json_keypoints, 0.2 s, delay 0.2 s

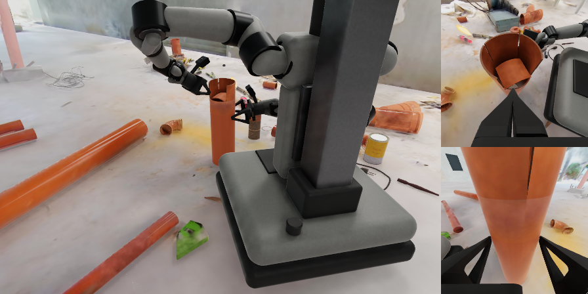R 414 126 241, 9 98 -15, 100 -9 0, 90. L 386 235 354, 31 -74 -60, -92 -39 1, 0. Camera -735 398 739, 86 -16 -49, -19 -98 -1
{"right": {"points": [403.8, 8.2, 259.5, 359.5, 131.2, 241.3, 469.0, 121.5, 241.0]}, "left": {"points": [349.0, 323.7, 425.7, 376.4, 231.1, 353.6, 394.8, 239.0, 353.4]}}

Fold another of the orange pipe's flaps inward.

{"right": {"points": [405.3, 6.6, 259.3, 361.4, 129.9, 241.8, 470.9, 119.8, 241.4]}, "left": {"points": [420.8, 349.5, 426.2, 418.9, 255.5, 350.9, 438.8, 257.3, 350.8]}}
